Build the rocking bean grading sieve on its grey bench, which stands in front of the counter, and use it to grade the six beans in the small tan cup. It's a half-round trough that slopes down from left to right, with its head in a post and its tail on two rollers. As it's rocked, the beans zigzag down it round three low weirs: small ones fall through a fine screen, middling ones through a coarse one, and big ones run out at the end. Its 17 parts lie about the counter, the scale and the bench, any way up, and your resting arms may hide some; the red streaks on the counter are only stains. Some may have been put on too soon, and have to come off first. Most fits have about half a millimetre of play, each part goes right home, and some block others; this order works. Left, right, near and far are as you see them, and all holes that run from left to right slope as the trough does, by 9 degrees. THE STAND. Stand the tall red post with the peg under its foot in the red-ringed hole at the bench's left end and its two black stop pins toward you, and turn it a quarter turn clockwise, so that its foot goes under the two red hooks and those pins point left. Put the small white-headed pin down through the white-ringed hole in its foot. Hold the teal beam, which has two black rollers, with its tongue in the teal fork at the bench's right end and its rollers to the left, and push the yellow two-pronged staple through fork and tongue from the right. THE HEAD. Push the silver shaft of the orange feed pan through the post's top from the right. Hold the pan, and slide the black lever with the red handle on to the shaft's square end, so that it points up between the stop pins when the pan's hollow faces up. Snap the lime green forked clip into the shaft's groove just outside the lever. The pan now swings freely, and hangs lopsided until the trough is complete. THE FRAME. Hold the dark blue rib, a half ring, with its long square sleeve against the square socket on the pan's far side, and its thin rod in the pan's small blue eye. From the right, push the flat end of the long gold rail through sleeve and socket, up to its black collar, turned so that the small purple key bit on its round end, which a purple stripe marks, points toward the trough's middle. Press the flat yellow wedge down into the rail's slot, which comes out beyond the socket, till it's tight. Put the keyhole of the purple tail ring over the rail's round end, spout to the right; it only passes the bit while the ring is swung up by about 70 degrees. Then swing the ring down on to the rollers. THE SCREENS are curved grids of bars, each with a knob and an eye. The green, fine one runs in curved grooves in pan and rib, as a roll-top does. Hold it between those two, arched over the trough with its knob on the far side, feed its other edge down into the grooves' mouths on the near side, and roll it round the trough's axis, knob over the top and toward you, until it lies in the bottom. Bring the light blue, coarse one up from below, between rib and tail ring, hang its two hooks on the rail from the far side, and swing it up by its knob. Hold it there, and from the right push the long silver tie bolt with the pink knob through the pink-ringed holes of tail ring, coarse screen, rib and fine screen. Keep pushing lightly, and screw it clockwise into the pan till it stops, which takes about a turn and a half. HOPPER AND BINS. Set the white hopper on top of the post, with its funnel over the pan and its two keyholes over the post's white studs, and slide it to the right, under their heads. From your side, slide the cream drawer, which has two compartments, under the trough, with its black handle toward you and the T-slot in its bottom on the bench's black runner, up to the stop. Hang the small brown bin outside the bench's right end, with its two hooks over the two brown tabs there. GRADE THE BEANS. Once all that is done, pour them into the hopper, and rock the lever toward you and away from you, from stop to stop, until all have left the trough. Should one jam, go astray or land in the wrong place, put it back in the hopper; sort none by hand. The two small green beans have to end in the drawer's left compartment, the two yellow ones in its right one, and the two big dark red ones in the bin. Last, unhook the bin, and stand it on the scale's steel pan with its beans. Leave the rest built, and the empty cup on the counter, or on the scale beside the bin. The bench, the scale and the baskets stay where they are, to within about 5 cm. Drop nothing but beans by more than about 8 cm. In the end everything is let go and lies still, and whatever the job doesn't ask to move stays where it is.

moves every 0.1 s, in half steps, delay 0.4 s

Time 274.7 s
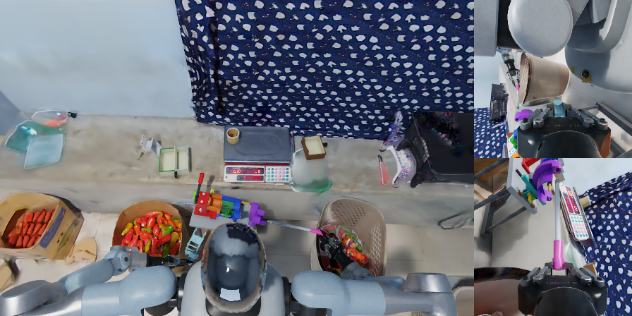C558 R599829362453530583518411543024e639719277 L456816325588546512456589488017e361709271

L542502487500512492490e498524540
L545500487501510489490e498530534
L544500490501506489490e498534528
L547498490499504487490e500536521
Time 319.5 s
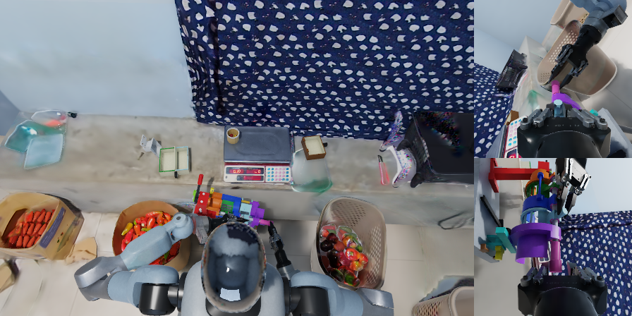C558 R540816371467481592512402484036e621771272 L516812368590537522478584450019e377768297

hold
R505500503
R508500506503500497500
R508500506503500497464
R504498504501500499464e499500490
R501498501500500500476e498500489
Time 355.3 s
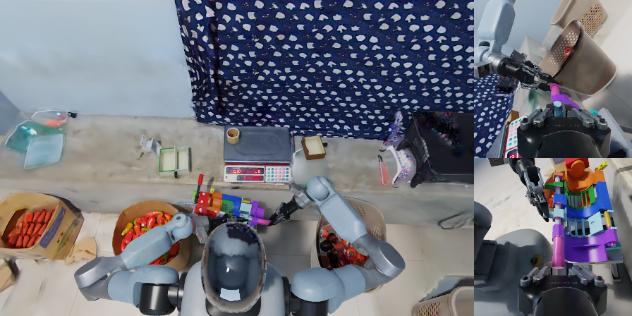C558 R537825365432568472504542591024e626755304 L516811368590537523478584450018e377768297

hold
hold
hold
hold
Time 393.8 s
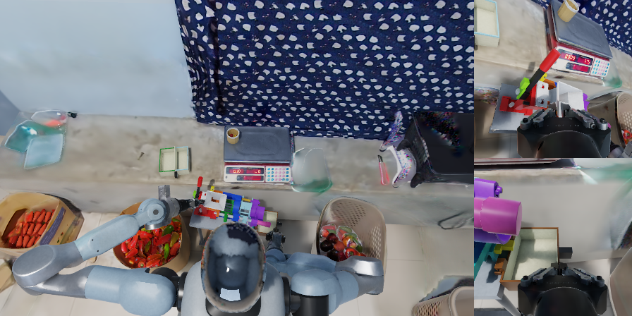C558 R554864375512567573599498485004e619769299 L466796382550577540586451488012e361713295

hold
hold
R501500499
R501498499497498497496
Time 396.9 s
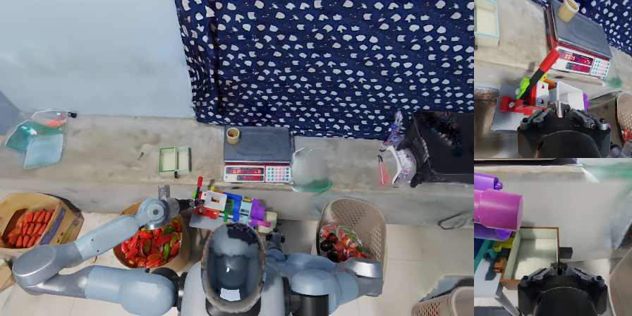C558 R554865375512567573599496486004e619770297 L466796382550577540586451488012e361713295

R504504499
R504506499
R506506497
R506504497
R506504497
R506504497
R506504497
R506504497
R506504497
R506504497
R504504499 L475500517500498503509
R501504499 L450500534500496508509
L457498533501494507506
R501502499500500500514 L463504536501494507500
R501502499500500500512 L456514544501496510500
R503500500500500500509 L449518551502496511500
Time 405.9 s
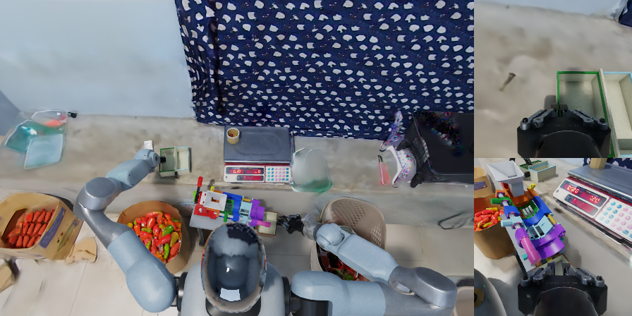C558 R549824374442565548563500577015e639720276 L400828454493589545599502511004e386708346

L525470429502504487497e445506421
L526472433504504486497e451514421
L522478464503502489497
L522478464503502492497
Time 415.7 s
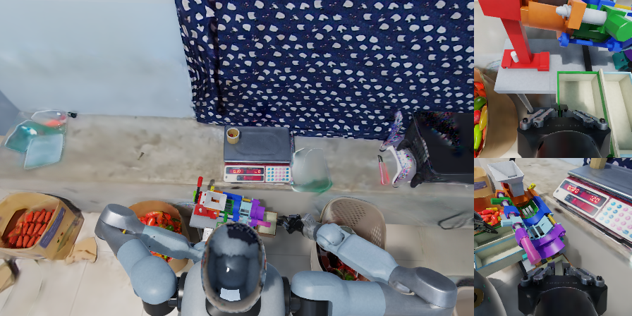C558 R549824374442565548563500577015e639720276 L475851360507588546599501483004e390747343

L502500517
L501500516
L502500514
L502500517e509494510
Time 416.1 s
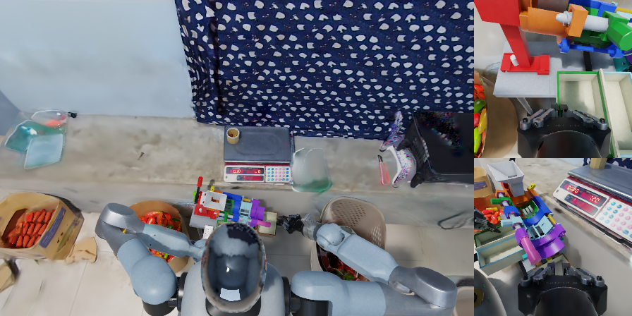C558 R549824374442565548563500577015e639720276 L475851363507588546599501483004e390746343

L502500517e508494512
L501500516
L502500514
L502500514
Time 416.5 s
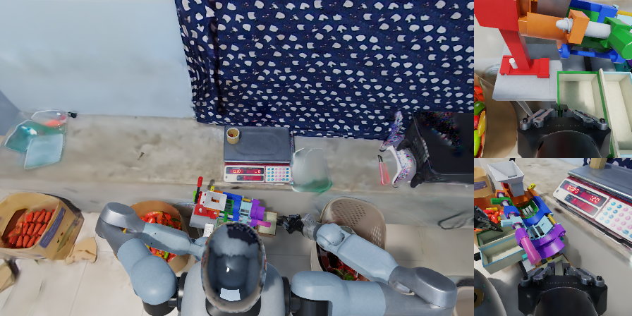C558 R549824374442565548563500577015e639720276 L476851365507588546599501483004e390746344

L501500510
L500500506
hold
hold
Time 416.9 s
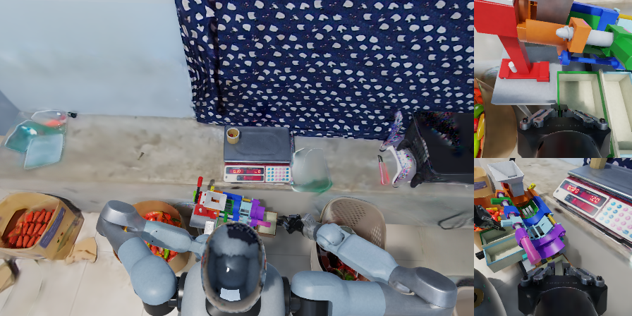C558 R549824374442565548563500577015e639720276 L476851367507588546599501483004e391745345

L500500503503500500514
L500500503503500500508
L500502497500500500506
L496504496
L497502497
hold
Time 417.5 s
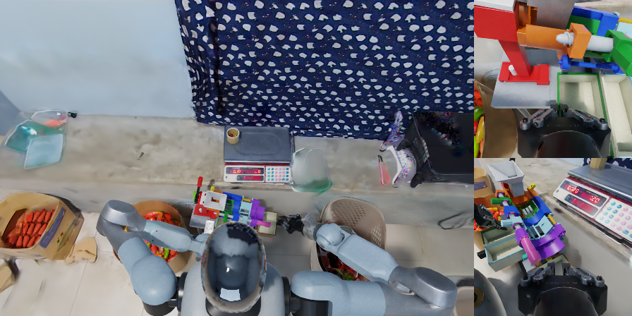C558 R549824374442565548563500577015e639720276 L476850369507588547599501483008e391745345

hold
hold
R487494528501500501540 L498482489
R476486554503498503540 L497462476
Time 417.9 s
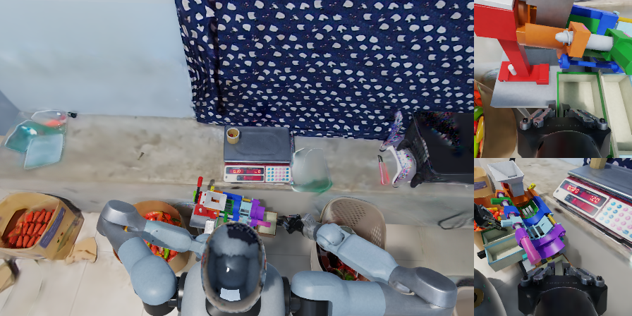C558 R549824374442565548563500577015e639720276 L476851369507588547599501483012e391745345

R472480571505498503540 L502452469
R476480572505500503534 L512458462498506489489
R474480569504500504522 L521464457495512480489
R476480570503500503511 L522468453497514479495
R476482572503500503500 L521474454497512479500e453486448
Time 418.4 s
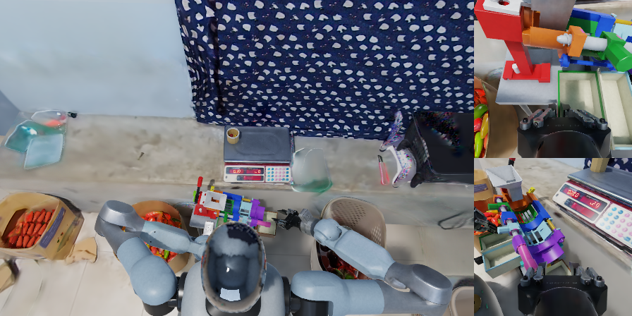C558 R545822380440564548562500578051e639725280 L475846365506588547599502484012e389743344

R475480574504500504500 L521484454494512478500e453488445
R476482570504500504500 L521488457494512478500
R476482570504500504500 L519498456497512479500
R475480571504500504500 L517508453495512480500
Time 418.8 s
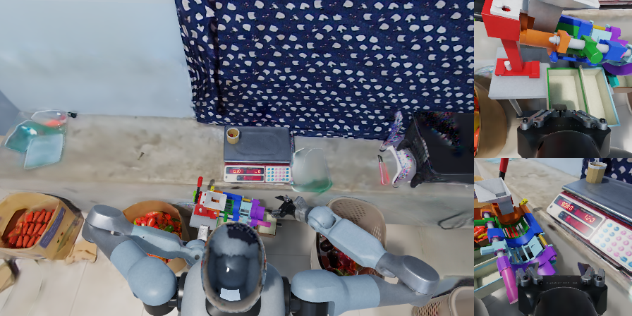C558 R539819393439562549562500579078e637734288 L479840357521587545596488476000e381739337

R478480571 L514514450493512480500
R478480571503498503500 L514514455495514480500
R476480572504498504500e473532548 L511520455495512480500
R479482573e472530547 L511522455495512480500
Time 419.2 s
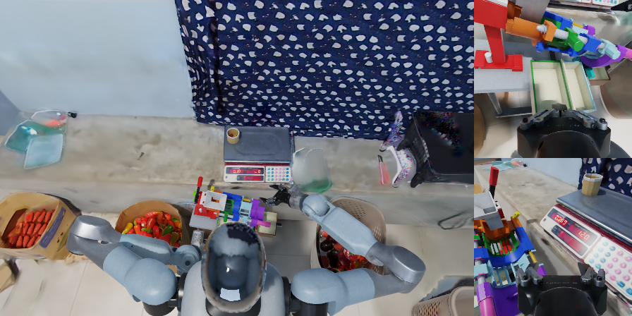C558 R533816407436559549561500579079e634741298 L484838349540583539591472468000e374736327

R476482570504500504500 L509532459495512483500e493514477
R475480571504500504500 L508542466495510486500e499522487
R479484573503502503500 L509546471495510486500
R478482571503500503500 L509536495498506491500
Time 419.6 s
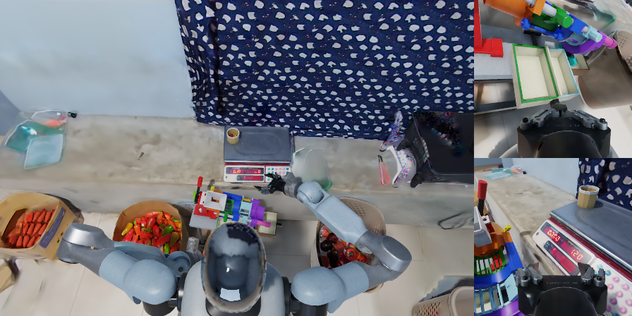C558 R527812420434557549560501580079e628747308 L489840339556576532581457460000e370735321

R478482571504500504500 L503528519
R479482570 L507518529501502499500
R478484568503500503500e465494553 L507510534
R476484570503498503500 L506504540
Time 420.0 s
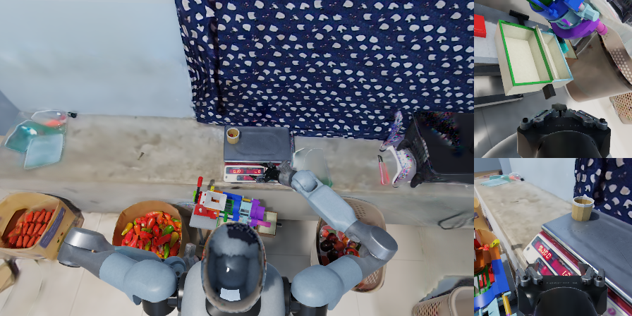C558 R521808433432554550559501580079e622751318 L491848332567570525572447456000e370739319

R479488570503500503500 L508500541
R479486570504500502500 L507496553
R478486568503500503500 L508492566507496499500e503504503
R478484568 L507488577509496498500e503504503
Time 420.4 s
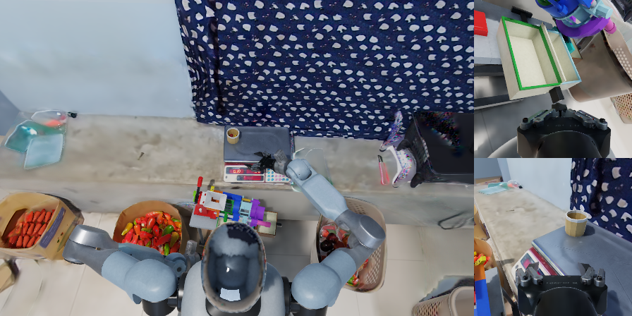C558 R515804447430550550559501581079e615752328 L492852336568570523571446456000e372741322

R479486567503500503500 L505486590511494498500
R500500500500500500500 L500500500500500500500
R500500500500500500500 L500500500500500500500
R491498505 L499498493
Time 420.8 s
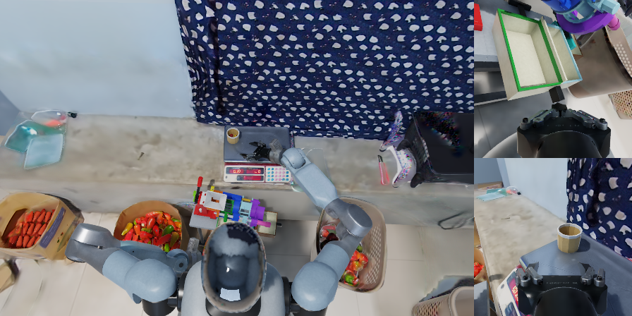C558 R510801460428548550558501582079e606751338 L493853336568571519571444456000e373741323

R487492509
R504500504
R503502503
hold
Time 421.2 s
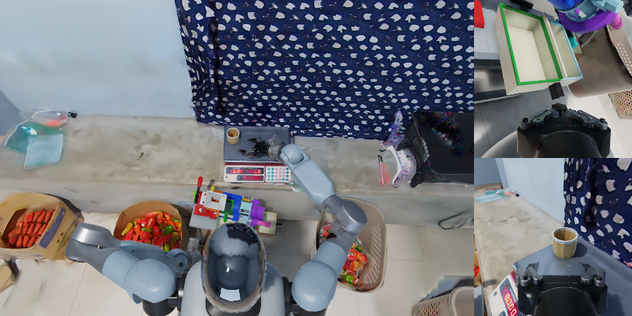C558 R508800464427547550557501582079e603751341 L493854336568571518571444457000e373741323

hold
hold
L497496497504498499500
L495492494507496499500
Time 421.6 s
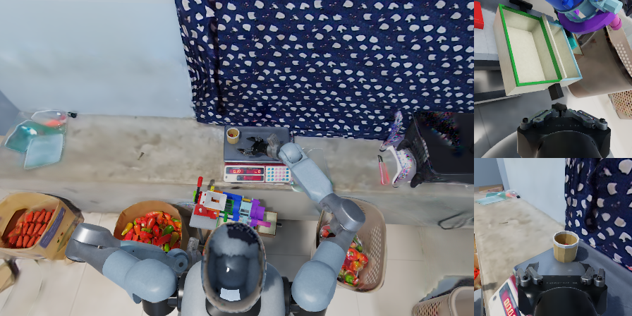C558 R507799465427546550557501582079e602751342 L493854336568571518571444457000e373741323

L494492487507496499500
L498490489507498499500
L499496496
L503498506
L504498513
L505498517
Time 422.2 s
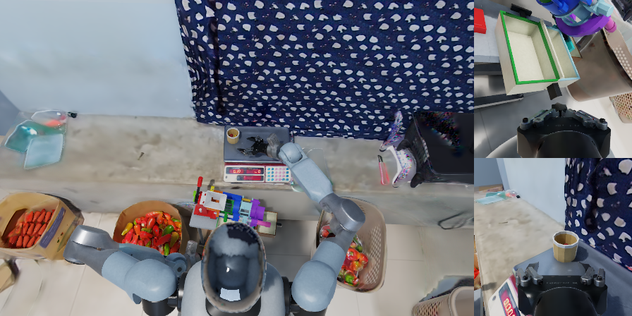C558 R507799465427546550557501582079e601751342 L492852335568569524571446455000e372741321

L503498519
L502498517
L503498516
L503498516
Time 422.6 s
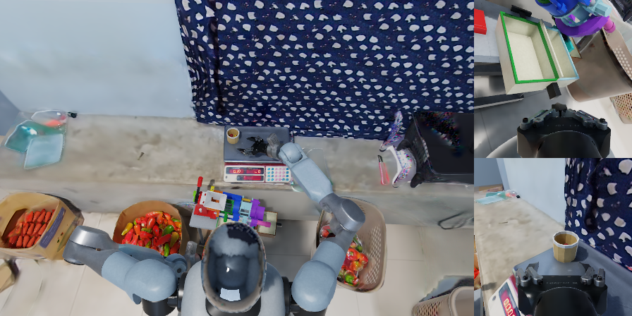C558 R507799465427546550557501582079e601751342 L493852336568570524571446456000e372741321

L505498517
L503498521
L504498523
L503498524
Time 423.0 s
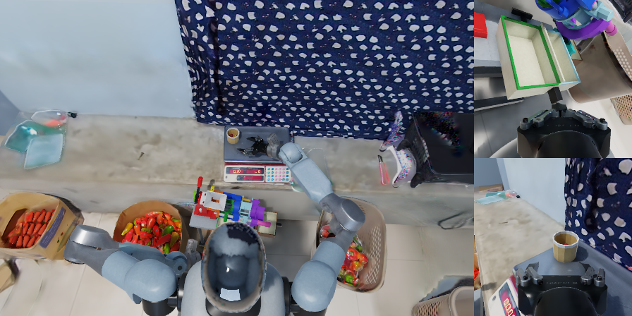C558 R507799465427546550557501582079e601751342 L493851338568570524571446456000e372741322

L503498521
L503498519
L505498520e500506497
L503498521e500506497
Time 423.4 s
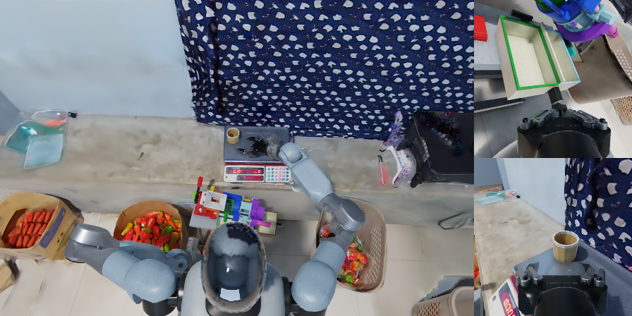C558 R507799465427546550557501582079e601751342 L493851340568570523571445456000e372741322

L502500520
L502500520
L503498519
L503498521
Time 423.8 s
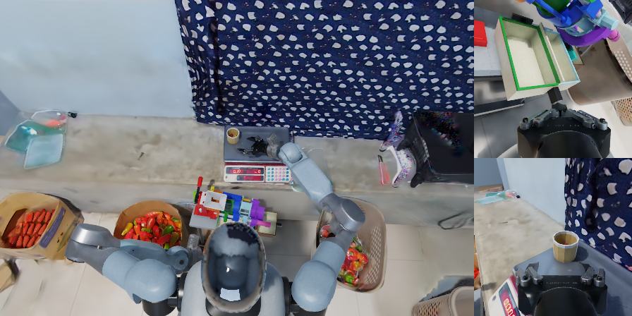C558 R507799465427546550557501582079e601751342 L494851343568569523571446455000e372741323

L503498521
L503498521
L503498521
L505498520
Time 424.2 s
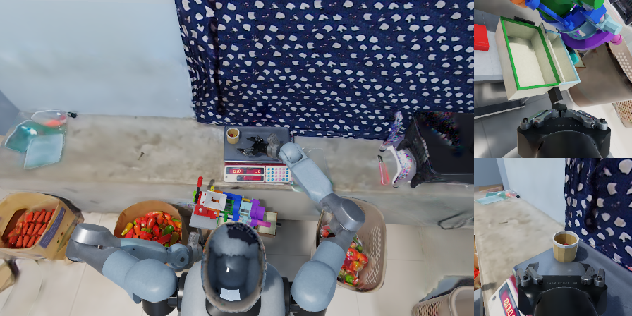C558 R507799465427546550557501582079e601751342 L494851345568570524571446456000e373741323

L504498523
L504498523
L504498523
L503498521
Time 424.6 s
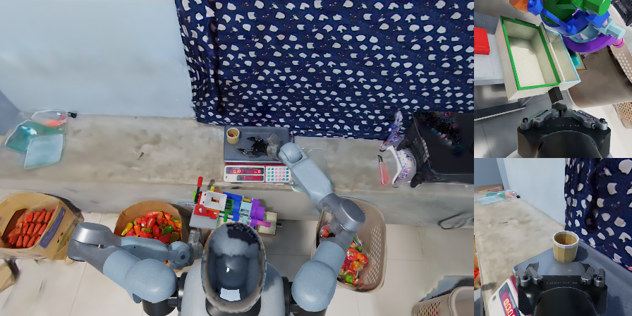C558 R507799465427546550557501582079e601751342 L495851348568570523571446456000e373741324

L503498521
L503498521
L505496520
L505496520
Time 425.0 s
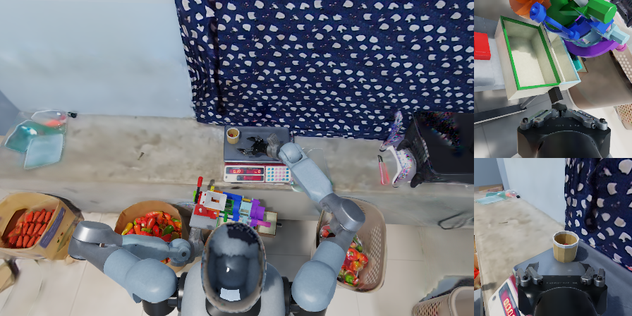C558 R507799465427546550557501582079e601751342 L495851350568570523571446456000e374741325

L504498523
L503498521e500506497
L502498520e500506497
L502498517
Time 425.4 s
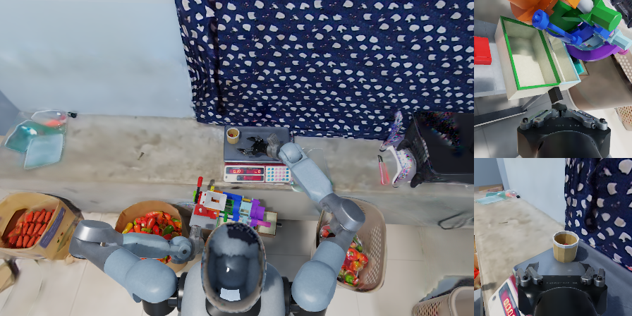C558 R507799465427546550557501582079e601751342 L496851353568570523571446456000e374741326

L502500517
L503498519
L502496520
L503498519
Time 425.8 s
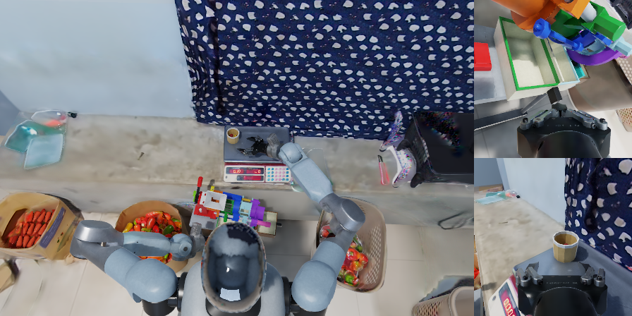C558 R507799465427546550557501582079e601751342 L496851355568569523571446455000e375742326

L505498517
L503498519
L502496517
L503496519
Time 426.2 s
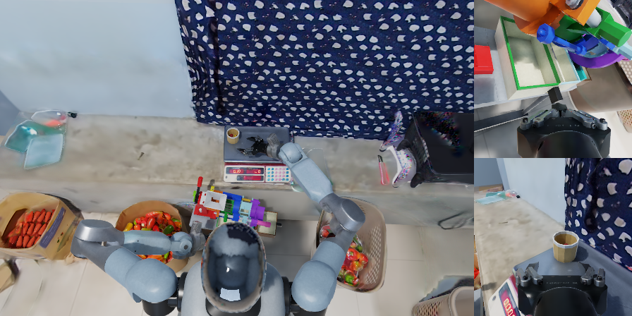C558 R507799465427546550557501582079e601751342 L496851357568570524571446456000e375742327

L504498513
L502498511
L501498510
L501498510
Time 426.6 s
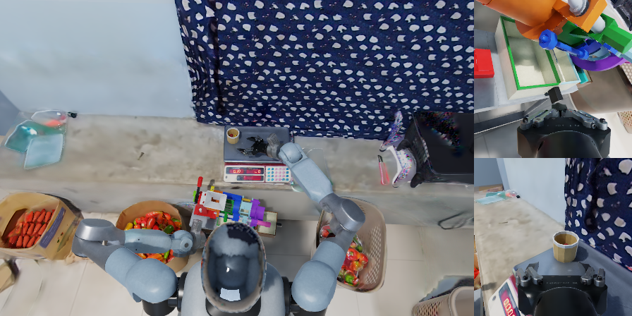C558 R507799465427546550557501582079e601751342 L497851359568570524571446456000e375742327

L501498510
L501498510
L500496508
L500496508
L493494480
L483494451
L486498448
L470488470496502504540
L452468497498504507540
L446460508500504506533
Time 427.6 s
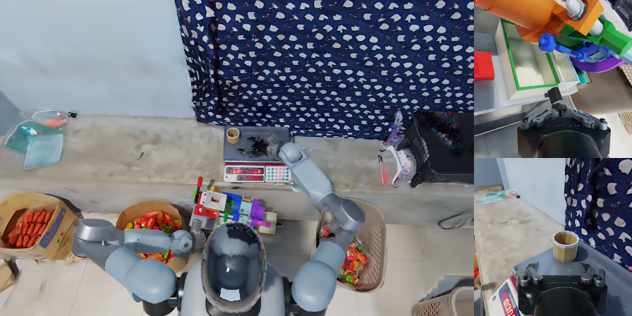C558 R507799465427546550557501582079e601751342 L496850359568569525571446455000e375741326

R495498515500496500500 L451460511498504504514e469462447
R490498531501490501500 L448460517498504507500e473464446
R491498543503490500500 L449458524498504507500
R504504531 L472472514
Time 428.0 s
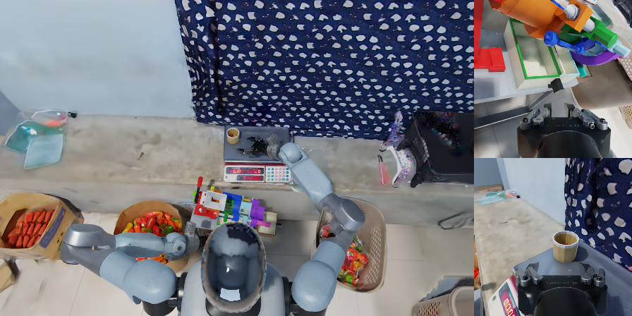C558 R507799465427546550557501582079e601750343 L488847355566572523573448455032e370736320

R501504526499498499500 L469472517500502503500
R493506525500494500500 L455468513498504504500
R486504532 L445458528501502507500
R499506523500500500500 L468474515
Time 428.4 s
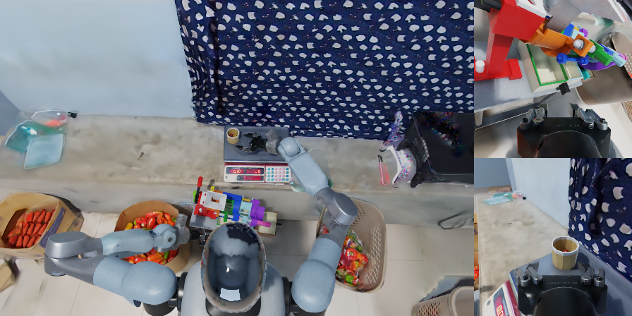C558 R504799470424545546552500586079e595748348 L477839360563575521574451453040e364728310

R498506515 L474470518500504503500
R495508515500498500500 L464464516498508504500
R485510513 L448456535503506506500
R495508512 L469474520
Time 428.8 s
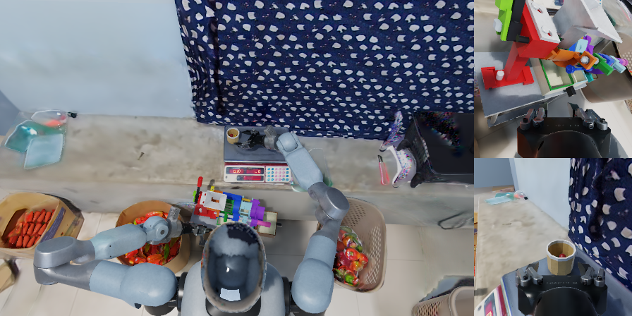C558 R501799474422545544549500587079e588747352 L468833364560577520575454452040e362723303

R495508510 L473470524503504503500
R491510511 L468462524501510504500
R482512510 L458450540504510504500
R493508507 L475470526503506503500
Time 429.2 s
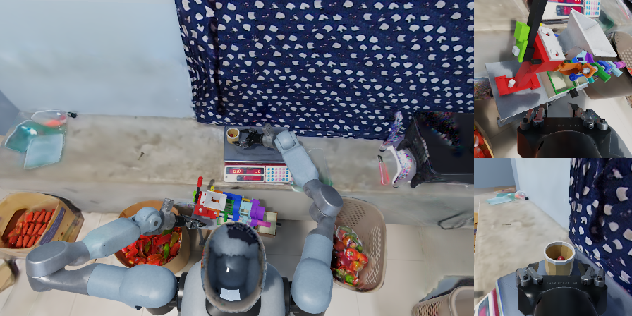C558 R499801477421545543548500588079e583746355 L461826368559579517574456449040e361721299

R494508508 L480468529504508502500
R491510511 L480458529503514500500
R482512510 L475446547507516502500
R493508507 L483470529504510502500
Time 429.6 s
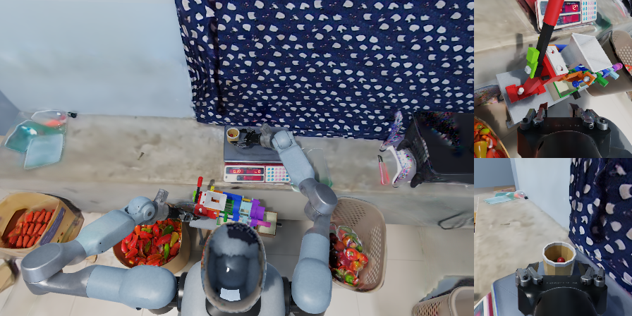C558 R496803479421545543548500588079e578747356 L455818374558580515572459443040e361719297

R501502504 L493468531504510499500
R504500502 L497458532506518497500
L495446548510522499500
L493470528506512500500
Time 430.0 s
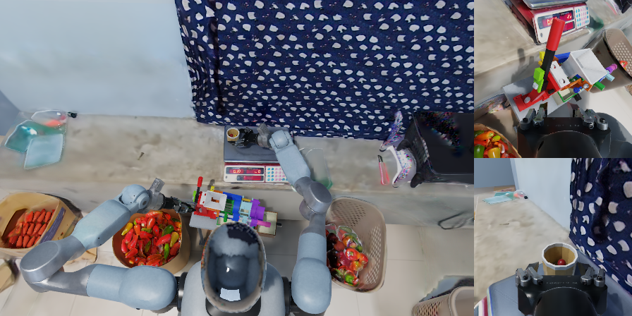C558 R494805480421545542548500588079e574747358 L451809381559580512566462436040e361719299

R501500501500500500460 L498468528504512499500
R501500501500500500460 L502458533506520497500
R501500501500500500460 L503450545510520496500
R500500500500500500460 L498470531506510497500
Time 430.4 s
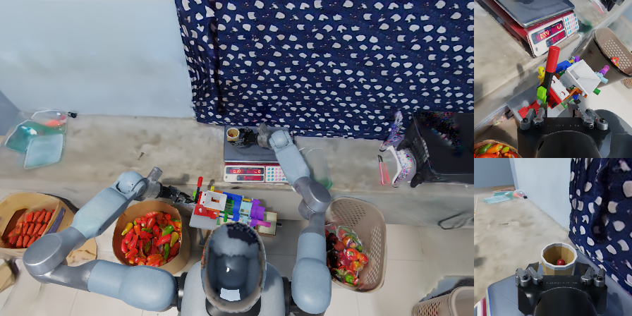C558 R494805481421545543548500588079e574746358 L450801389561579509557465426040e362718304

R500500500500500500460 L499478523504508499500e509480525
R499500499500498500460 L500478518504512499500e511476528
L499480520503510500500
L498486515503508500500
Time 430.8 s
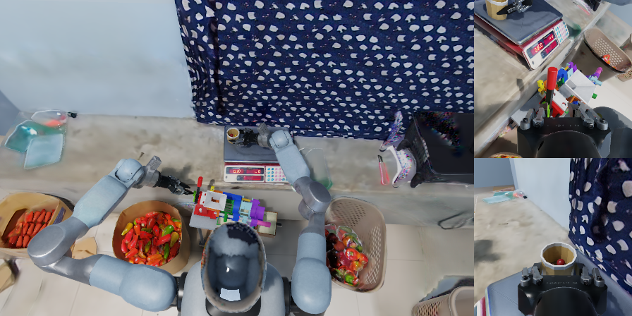C558 R494805481421545543548500588062e573746358 L451792396564577506547467418040e364716311

L499490511501506499500
L500492508500506500500
L498494507
L501492507501504499500
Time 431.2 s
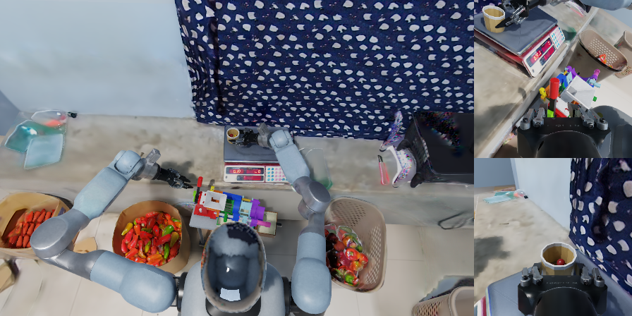C558 R494805481421545542547500588062e573746358 L451787400565576504540470414040e366713315

L500492506501506499500e507480510
L500494506e508476512
hold
L497504497
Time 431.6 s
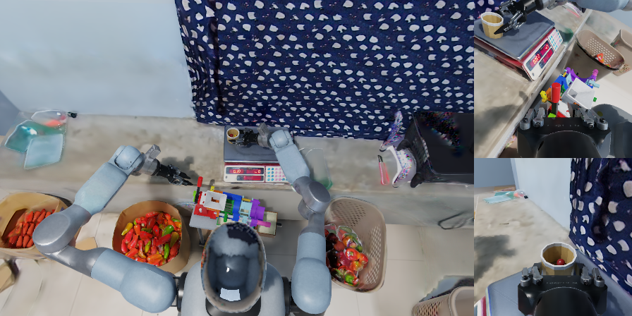C558 R494805481421545542547500588062e573746358 L451785403565576502537471412040e367712318

L500504494
L500504494
L502502496
hold
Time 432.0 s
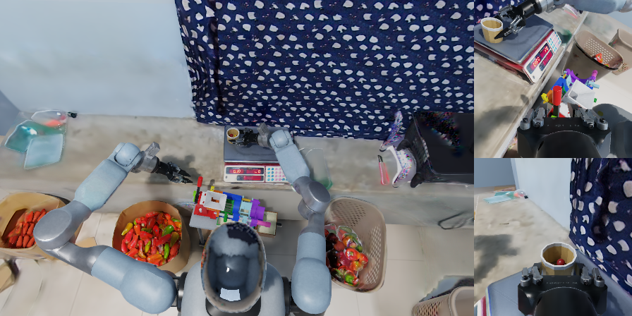C558 R494805481421545542547500588062e573746358 L451783404566575502535472411040e368709320

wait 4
R505470488
R513440475500500497490
R501438453504490499490
R478450434507482499490
R478472434506482497490
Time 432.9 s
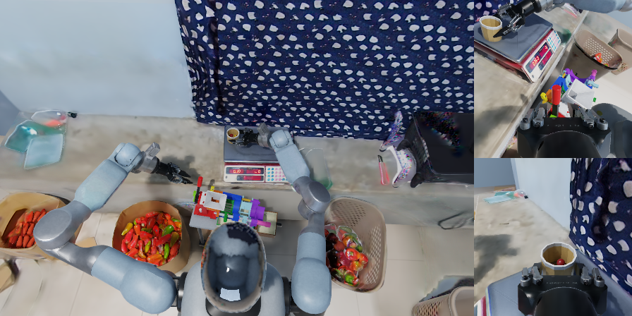C558 R494804480421545542547500588062e575746358 L451784404566575501535471411040e368709320

R480484432504480496490
R478490428504478496490
R479492425506478497490e532510479
R486494454504486499490e519512485
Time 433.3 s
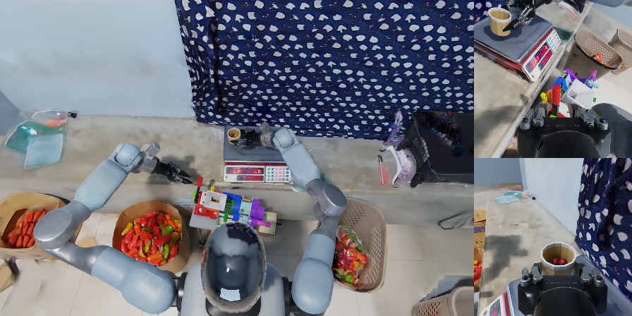C558 R495794471420546538542497591062e587744354 L451784404566575501535471411040e368709320

R484492452503486500490
R482488438506482497490
R481490425506480495490
R484496450503486497490
